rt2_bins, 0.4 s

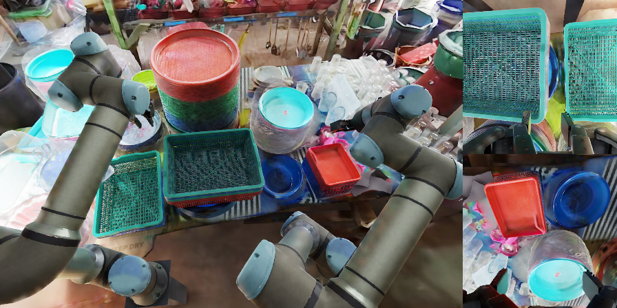R 368 -410 1049, 48 -1 -88, 2 100 0, 88. L 450 286 1063, 3 -15 -99, -7 99 -15, 39. Camera -148 14 1702, 57 -3 -82, -7 -100 -2

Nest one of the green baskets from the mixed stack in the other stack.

0 128 128 128 128 128 128 0 135 124 85 128 128 128 140
